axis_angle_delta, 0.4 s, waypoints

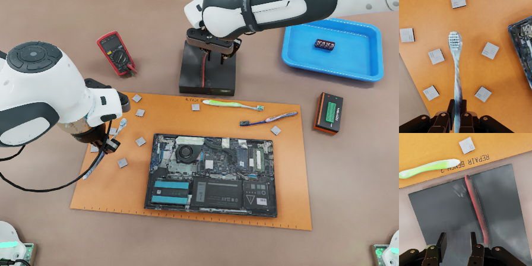R 557 -36 82, 3 -1 -100, 31 95 0, 37. L 250 268 67, -1 3 -100, -44 -90 -2, 12. Camera -8 8 709, 43 1 -90, 2 -100 0

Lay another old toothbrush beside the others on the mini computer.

right position: -9.5 -10.8 0.6; rotation: 0.03 0.04 -1.00 29.2; gripper: 3.7
left position: 9.9 -7.6 2.3; rotation: -0.21 -0.10 0.97 6.6; gripper: 0.0
